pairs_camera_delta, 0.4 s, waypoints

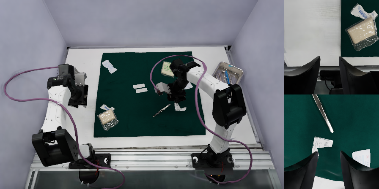R 180 22 1002, -31 56 77, -23 -83 51, 44. L -303 51 904, 0 23 97, 100 -1 0, 38. Camera 963, 0 -49 -87

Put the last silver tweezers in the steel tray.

R: position x=-71 y=+43 z=-8 rotation rx=-0.5 ry=-15.2 rz=-18.7 grip=+1 | L: position x=+0 y=+0 z=+0 rotation rx=-0.1 ry=+0.0 rz=+0.0 grip=+1
